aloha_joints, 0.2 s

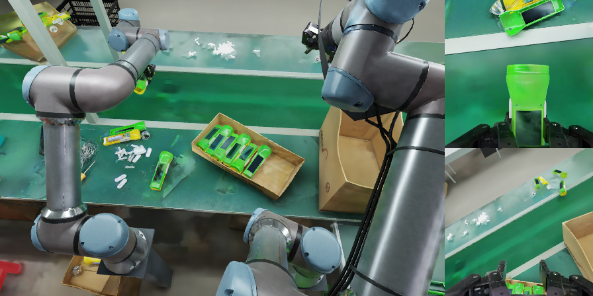R joints 69 -125 99 -103 -77 -165, 397 -249 553, 65 1 -76, -38 -87 -33, 49. L joints 87 -45 57 -96 -89 5, 761 402 121, -10 2 -100, 13 99 0, 40. Camera -176 -35 936, 57 3 -82, 7 -100 1
[1.515, -0.793, 1.000, -1.672, -1.560, 0.085, 0.45, 1.204, -2.174, 1.730, -1.803, -1.343, -2.887, 0.56]

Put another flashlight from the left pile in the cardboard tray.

[1.513, -0.799, 0.997, -1.667, -1.561, 0.084, 0.00, 1.204, -2.174, 1.730, -1.803, -1.343, -2.887, 0.56]
